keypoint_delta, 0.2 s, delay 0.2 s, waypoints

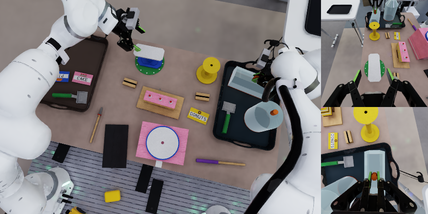R 432 943 346, -31 94 14, 39 0 92, 21. L -84 859 483, 64 76 -14, -20 -1 -98, 84. Camera 1048, 0 98 22, 100 0 0

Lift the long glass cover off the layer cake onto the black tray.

R500500500491501481509500521 L500499497499500504498501495
